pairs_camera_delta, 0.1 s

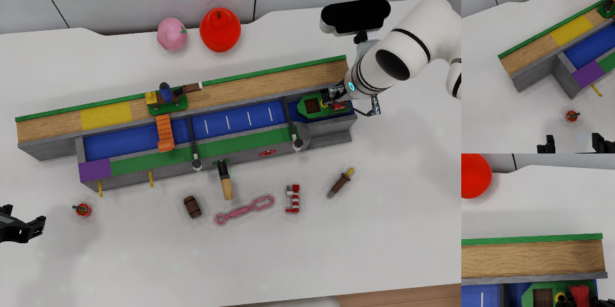R 196 -100 874, -4 9 100, 98 -19 5, 21. L -330 101 759, 11 -8 99, 95 31 -8, 52. Camera 932, 0 -25 -97

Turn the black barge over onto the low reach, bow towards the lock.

R: position x=+1 y=+2 z=+5 rotation rx=+0.0 ry=+0.0 rz=+0.1 grip=-21 | L: grip=-1
